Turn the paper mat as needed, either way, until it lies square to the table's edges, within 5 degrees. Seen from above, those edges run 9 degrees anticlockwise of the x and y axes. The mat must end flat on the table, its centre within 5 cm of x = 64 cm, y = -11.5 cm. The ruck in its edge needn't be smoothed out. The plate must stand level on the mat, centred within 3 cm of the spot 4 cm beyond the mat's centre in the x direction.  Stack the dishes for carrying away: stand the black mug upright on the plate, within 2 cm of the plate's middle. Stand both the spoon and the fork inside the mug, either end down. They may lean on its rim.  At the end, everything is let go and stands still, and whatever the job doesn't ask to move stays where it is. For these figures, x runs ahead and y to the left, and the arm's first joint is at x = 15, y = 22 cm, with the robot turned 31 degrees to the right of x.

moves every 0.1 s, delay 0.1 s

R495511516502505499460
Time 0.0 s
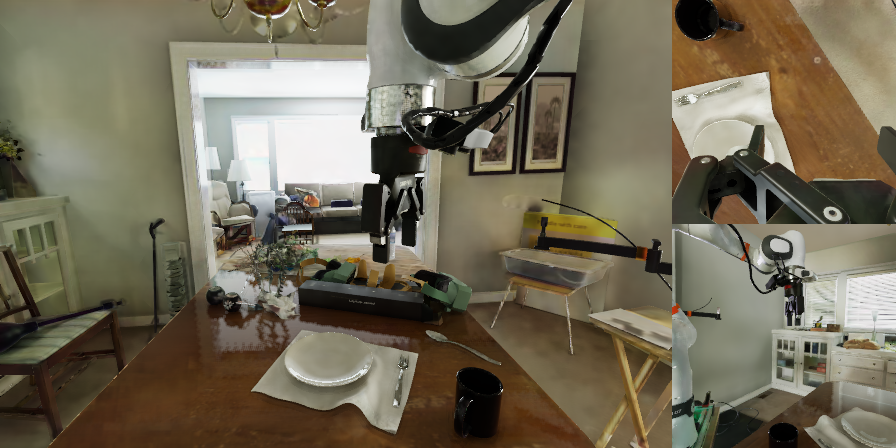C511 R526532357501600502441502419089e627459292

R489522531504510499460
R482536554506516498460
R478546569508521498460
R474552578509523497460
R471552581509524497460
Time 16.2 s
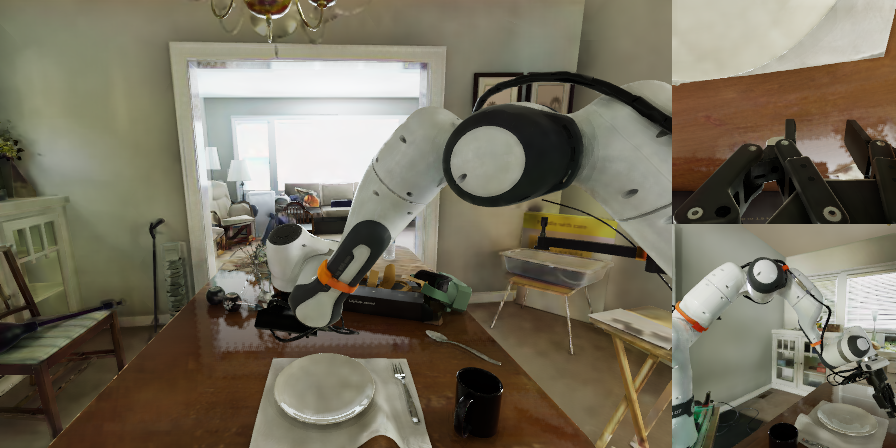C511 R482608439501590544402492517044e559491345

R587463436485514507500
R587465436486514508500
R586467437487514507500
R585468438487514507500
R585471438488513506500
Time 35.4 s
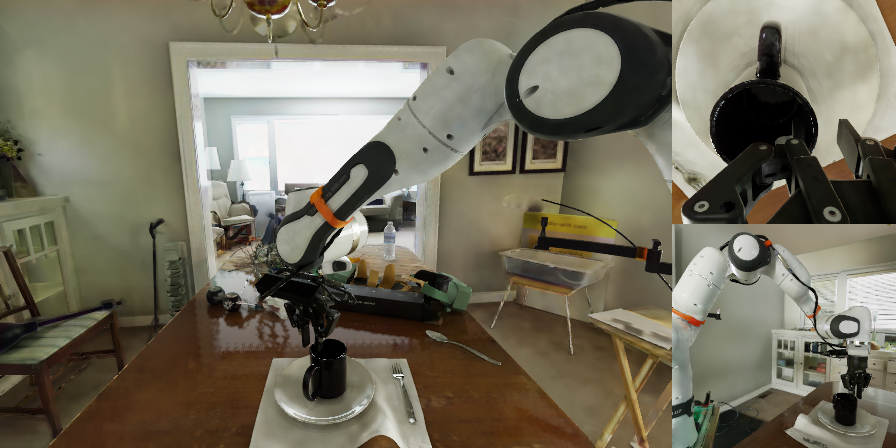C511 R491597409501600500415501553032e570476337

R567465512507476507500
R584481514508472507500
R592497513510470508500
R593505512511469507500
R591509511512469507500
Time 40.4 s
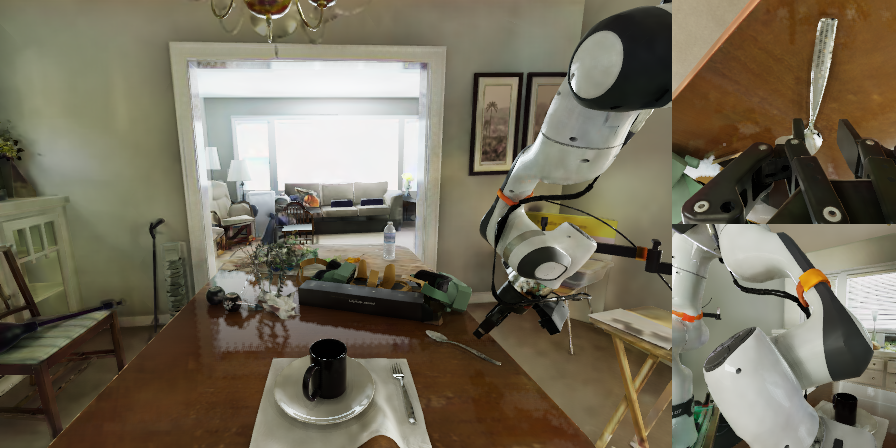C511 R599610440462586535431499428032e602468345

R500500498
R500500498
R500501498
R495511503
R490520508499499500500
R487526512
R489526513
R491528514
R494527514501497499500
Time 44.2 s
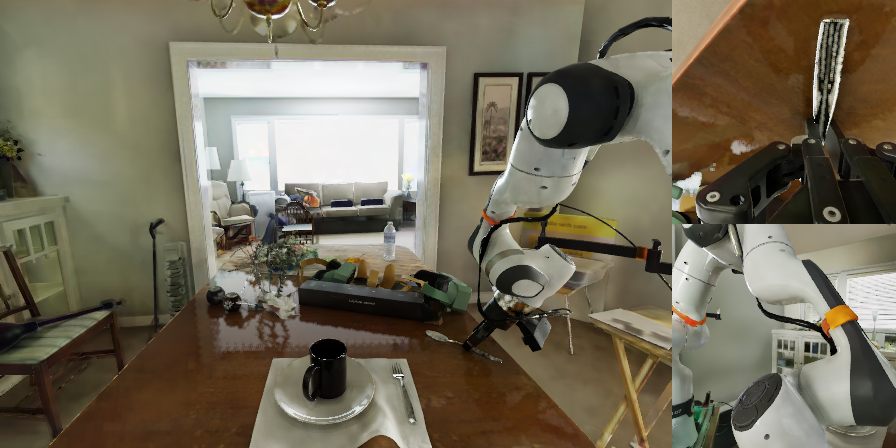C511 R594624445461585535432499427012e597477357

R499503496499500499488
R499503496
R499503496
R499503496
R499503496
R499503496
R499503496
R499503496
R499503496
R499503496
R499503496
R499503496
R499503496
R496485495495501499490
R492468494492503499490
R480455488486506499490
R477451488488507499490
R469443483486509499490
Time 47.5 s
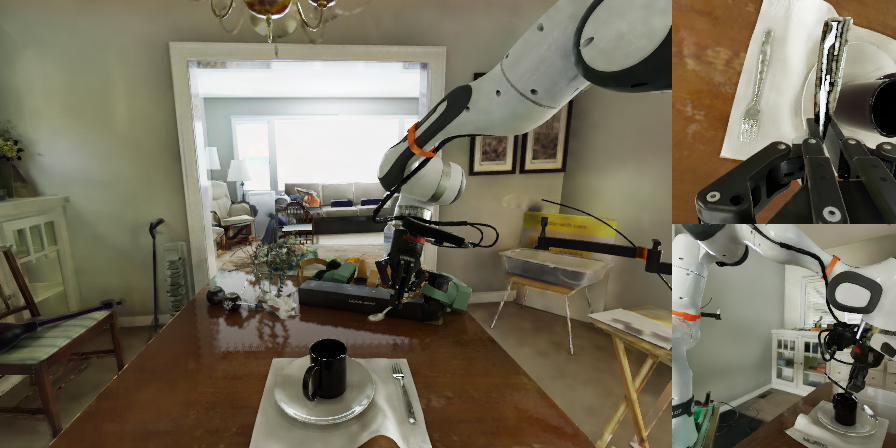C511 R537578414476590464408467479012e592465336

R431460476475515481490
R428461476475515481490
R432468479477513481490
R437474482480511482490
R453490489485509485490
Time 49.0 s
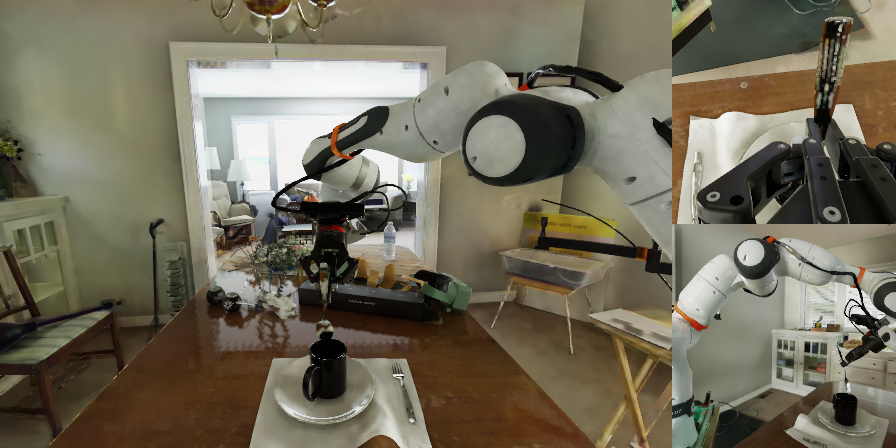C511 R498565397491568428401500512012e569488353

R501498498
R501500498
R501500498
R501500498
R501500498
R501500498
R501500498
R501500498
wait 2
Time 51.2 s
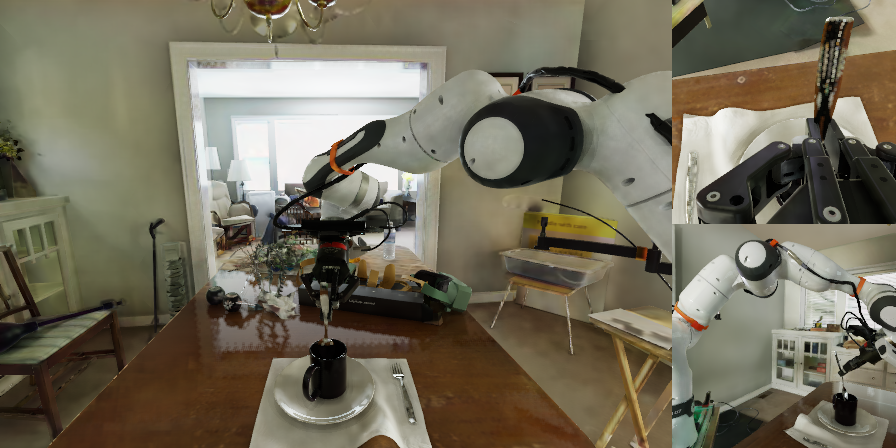C511 R499576395490568427401501514012e568489353

R498524505
R498523506
R498522505
R498521505
R498519505
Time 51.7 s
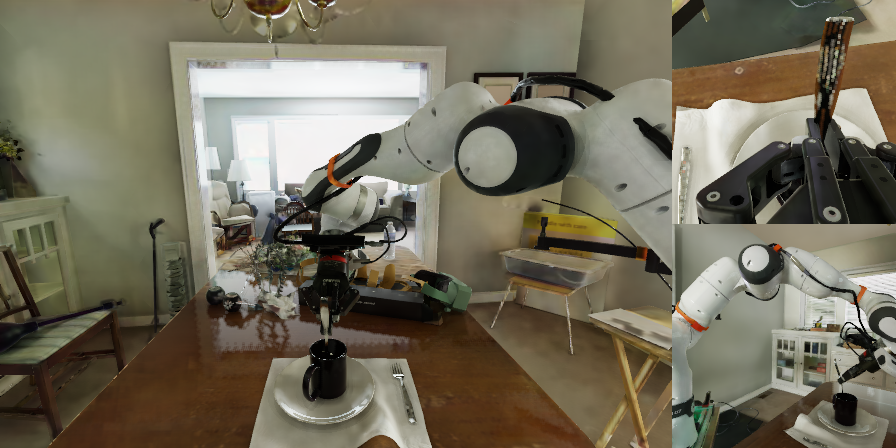C511 R499583395490568427401501514012e567491354

R498518505
R499517506
R499517506
R498515506
R498512505
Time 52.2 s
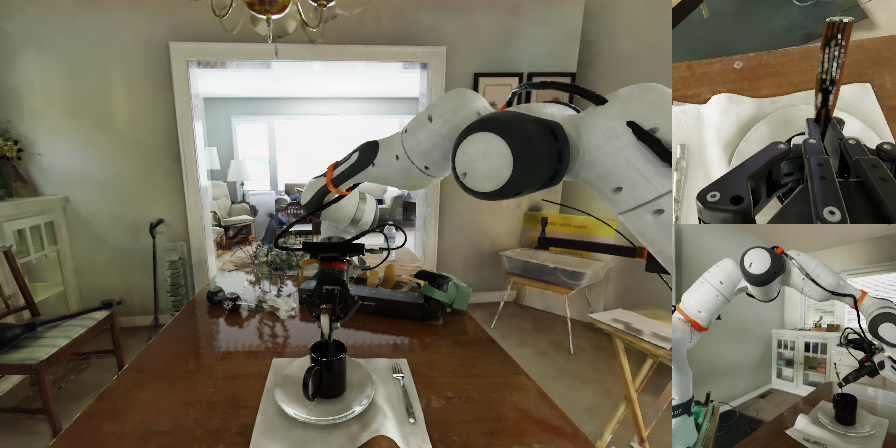C511 R499587395490568427401501514012e566493354

R498510505
R498508505
R498507506
R498507506
R498507505
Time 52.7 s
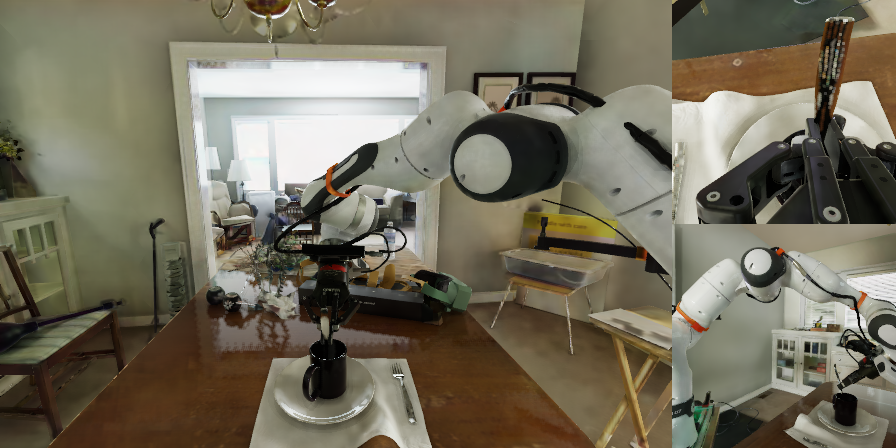C511 R499588395490568428401501514012e566493354

R499505504
R499503504
R499500504
R499500503
hold
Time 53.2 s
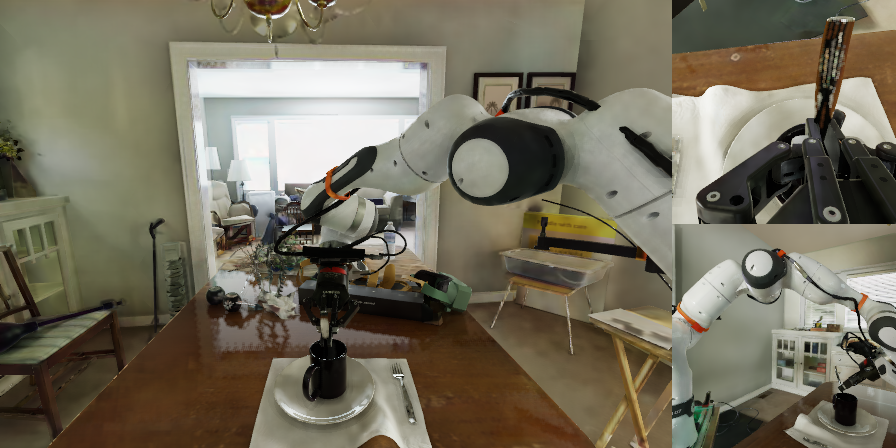C511 R499590396490569428401500513011e565494355

hold
hold
hold
hold
R501500499500500499521
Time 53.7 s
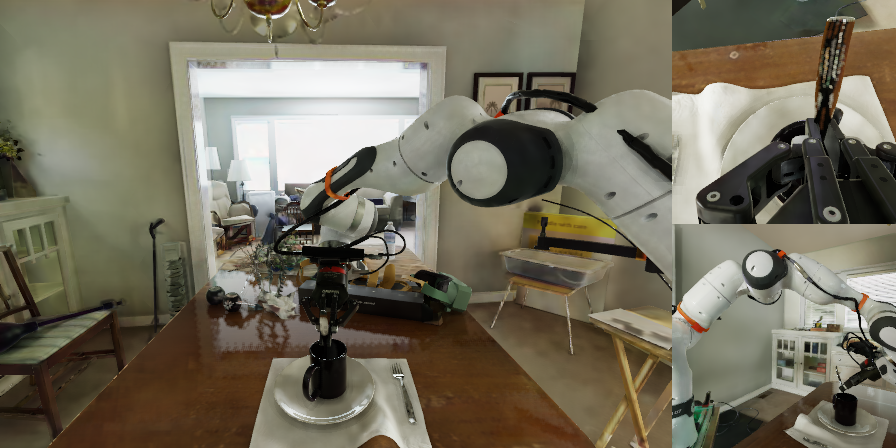C511 R498590397490569428401499513011e565495355

R501500499500500499521
R501500499500500499520
R501499499500500500510
R501498499
R501498500
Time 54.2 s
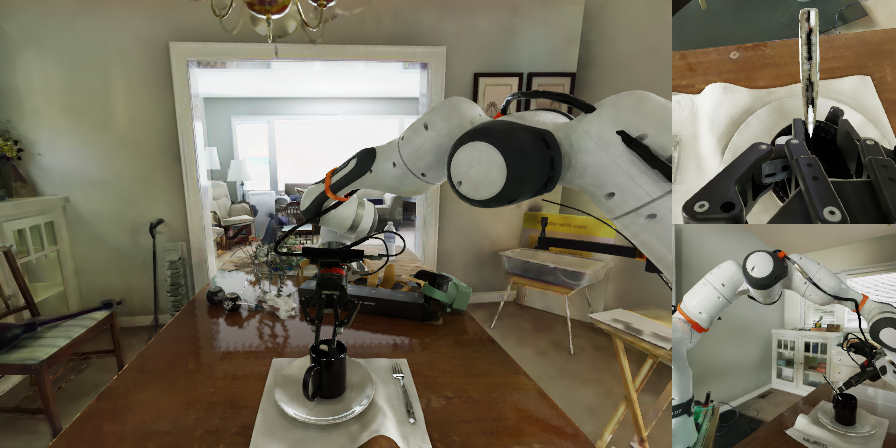C511 R498590397490569428401500513032e565495355

R501498500
R501498500
R501498500
R501498500
R501498499
R501498499
R501498499
R501498499
R504484509502499499500
R508470519504499499500
R530479519514498499500
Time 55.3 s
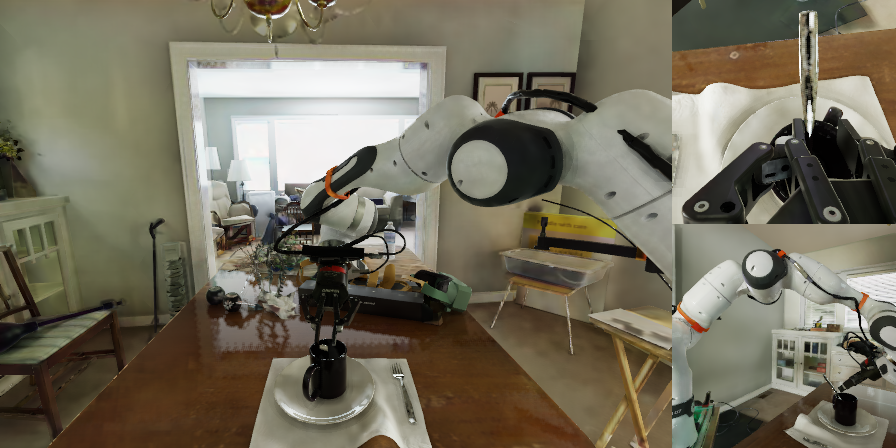C511 R499589398490569428401499513032e566493355

R532488515514499499500
R551506506522498499500
R564527494528497499500
R577542485534495498500
R582550474536494498500
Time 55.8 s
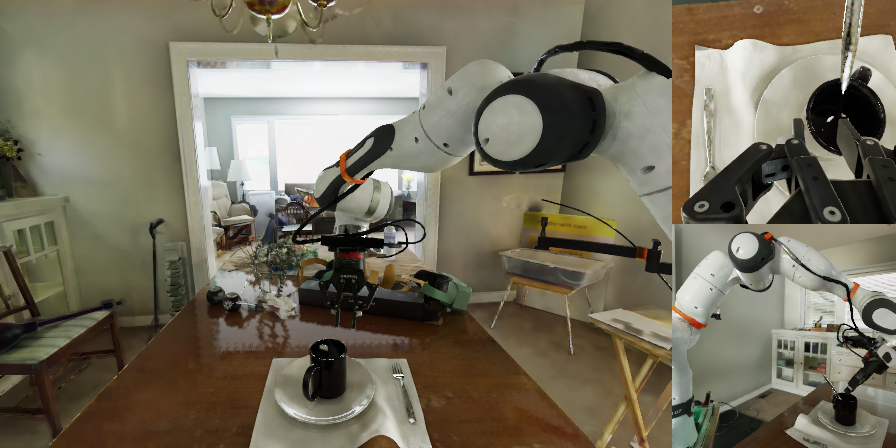C511 R509586406492582444401498511032e571484349

R586556463535493497500
R584563454530494496500
R580570449525495495500
R561565458519496496500
R536551475515498498500
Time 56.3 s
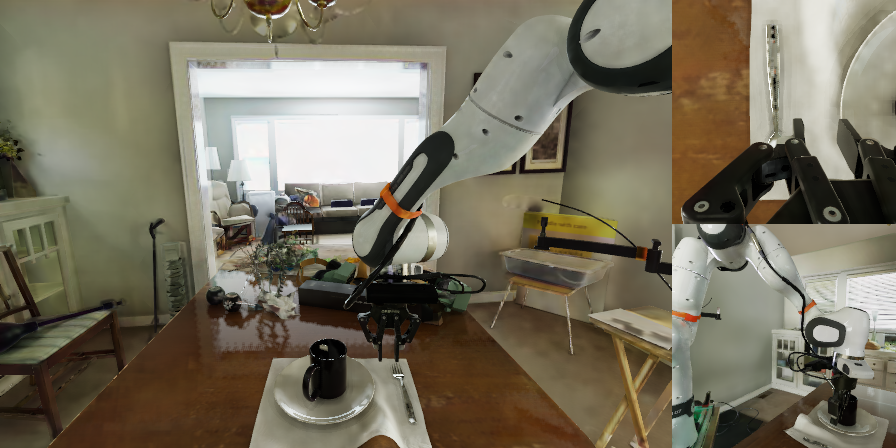C511 R535607402499599488400499502032e583467332

R516533490510499500500
R506523499506500500500
R501518504504501500500
R500518505
R500517505
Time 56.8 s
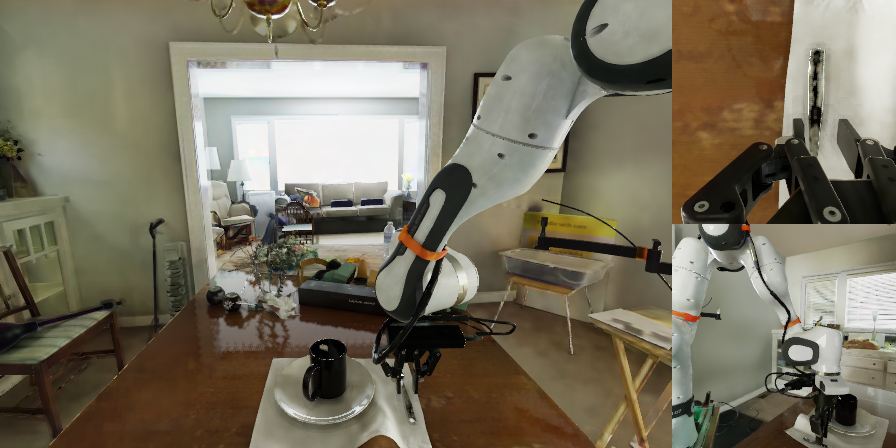C511 R542618397500600497400500500032e582467331

R500516505
R501514506
R501513507
R501510507
R500508507
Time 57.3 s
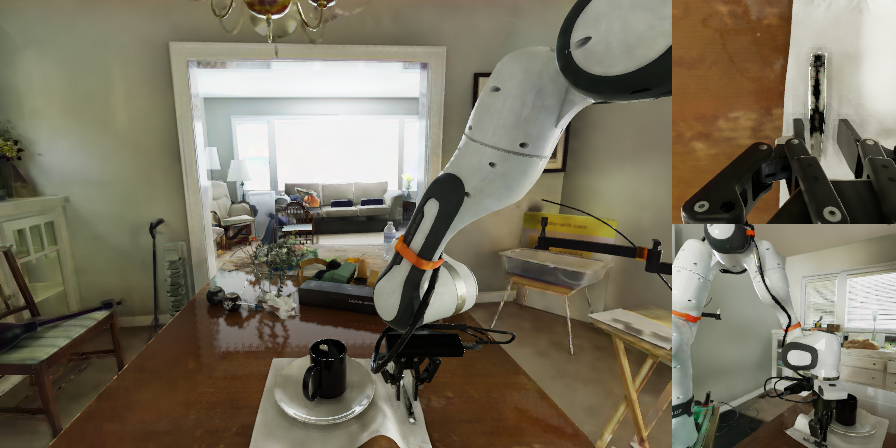C511 R542622396501600498400501501032e580469332

R500507507
R500506507
R500506508
R500506508
R500505506
R499504505
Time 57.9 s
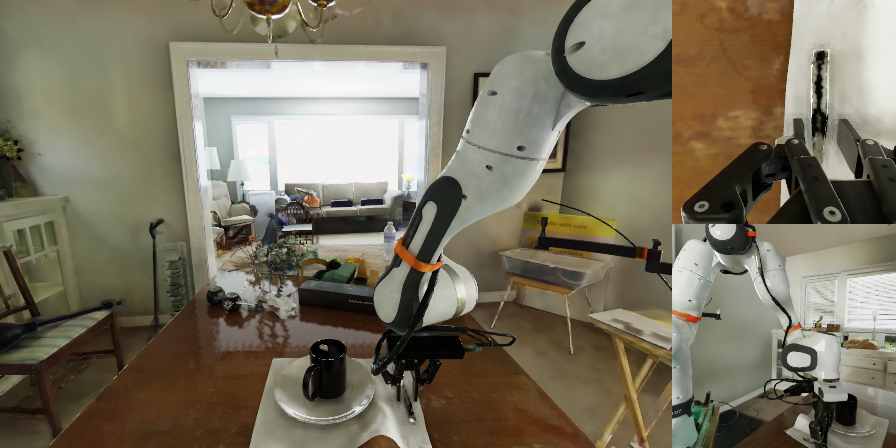C511 R542623397500600498400500501032e579469333

R499502503
R499501502
hold
hold
hold
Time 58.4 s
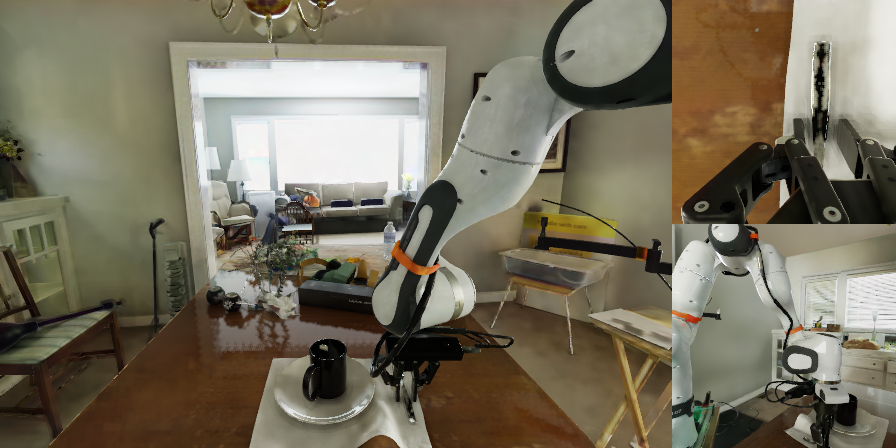C511 R542624398500600499400500501032e578470334

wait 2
R500499499500500500468
R500499499500500500468
R500499499500500500471
R499499498500500500482
R499500497500499500489
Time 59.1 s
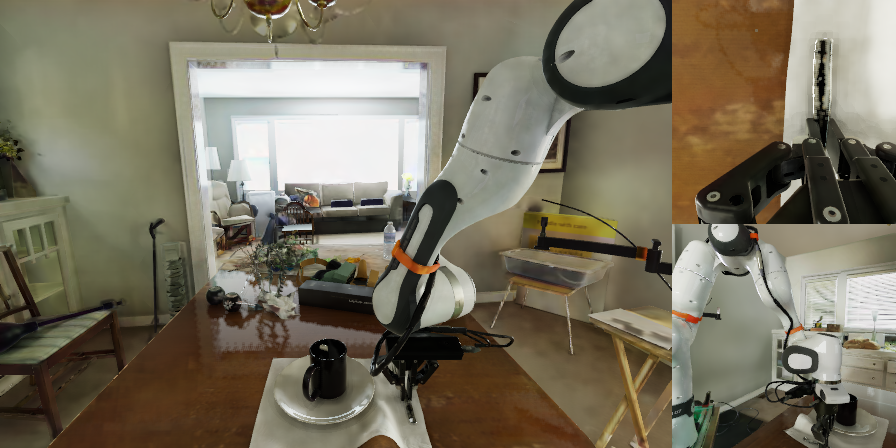C511 R542624399500600499400500501011e578470334

R499500497500499500489
R500500498500500500489
R500499498
R500499498
R500499498
R500499498
R500499498
hold
hold
hold
hold
R502500499
R502500499
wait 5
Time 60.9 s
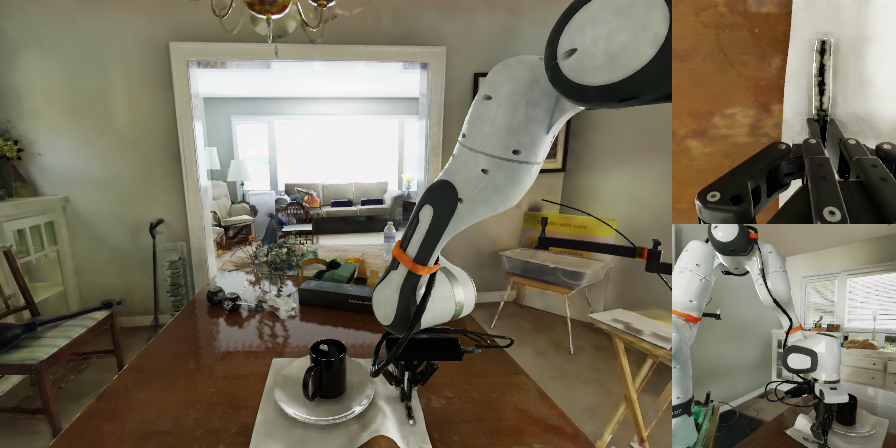C511 R542624398500600499400500501011e579470333

hold
R497484500498504504490
R494468499496508509490
R486450500491516517490
R478436499486522524490
R471429500482524528490
R466427501480524530490
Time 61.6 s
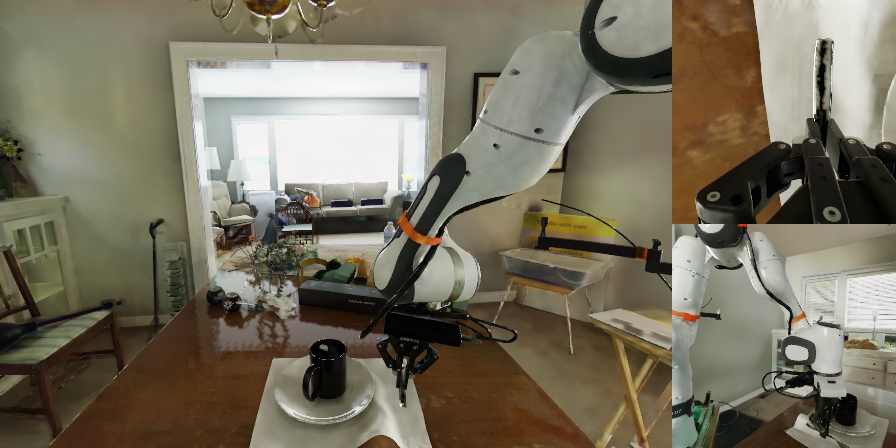C511 R538613397484598493403486521011e586465331

R460429503477523530490
R457432504476523529490
R454436506474522527490
R453438507472521526490
R452439509470520524490
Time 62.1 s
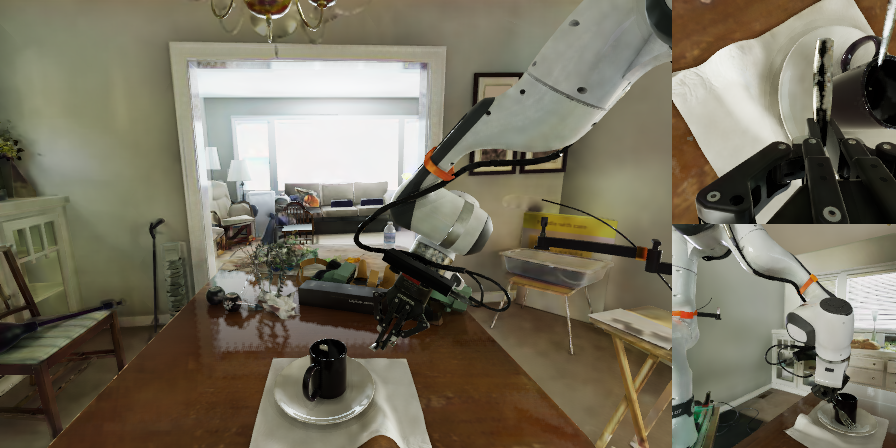C511 R525589396446581477426467558011e598461327

R452440511468519524490
R451441513466517523490
R450445514464516522490
R451456515466512519490
R452465516468509517490
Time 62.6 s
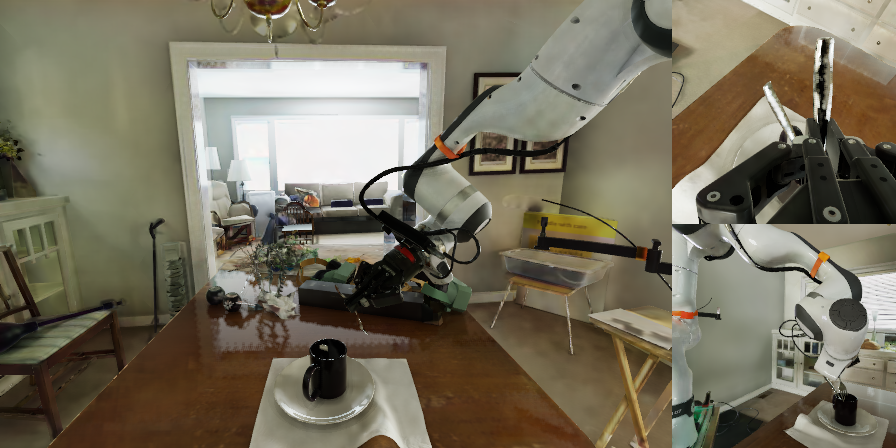C511 R508567396419548467453480586011e598462329

R462487515474506514490
R470505515479504511490
R481511514487502508490
R487508513493500505490
R491501512497499504490
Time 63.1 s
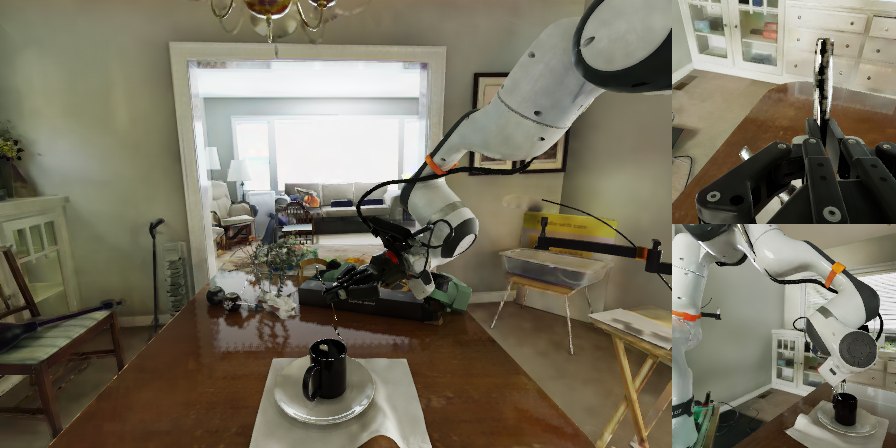C511 R499564397411527464462499593011e591466337

R492494512499499504490
R492492511499499504490
R493492510499500504490
R494496508
R496500505
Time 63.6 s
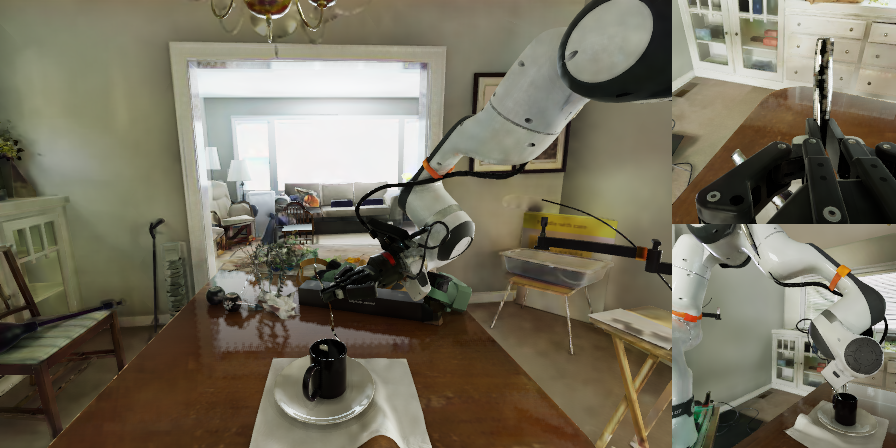C511 R497563399410524463462500593011e590468339

R498501503
hold
hold
hold
R501499499
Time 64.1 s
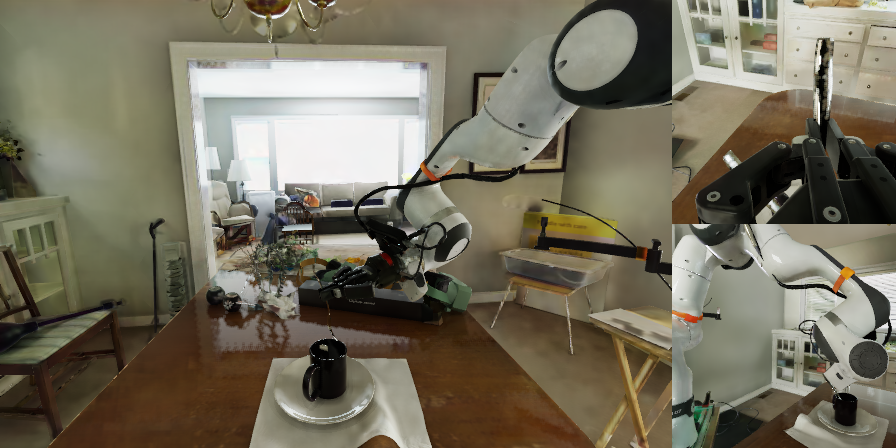C511 R496564400410523463462500592011e589469341

R501499499
R501499499
R501499499
R501499499
R501499499
R501499499
R501499499
R501499499
R501499499
R501499499
R501499499
R501499499
R501512499
R501525498
R501540499
R500549500
R498551502
R497539502
R496533504503498501490
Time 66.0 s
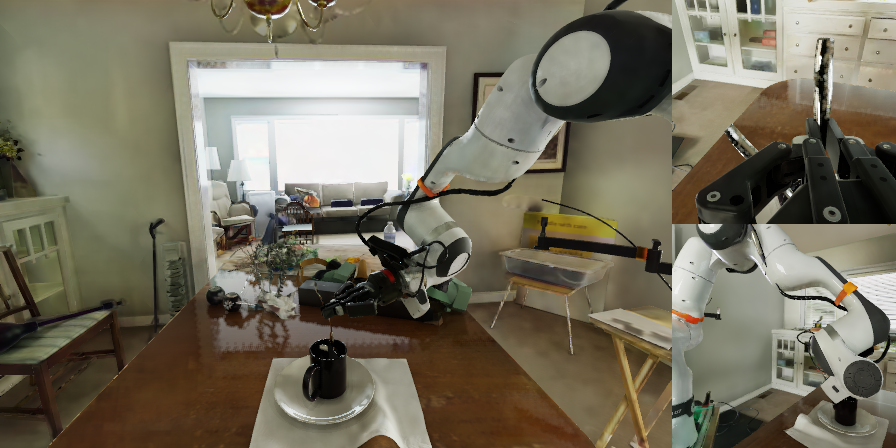C511 R497575399410523464463502593011e586472345

R496526505503498501490
R496523506503498501490
R496522506503499501490
R496521505502499502490
R496520505502499502490
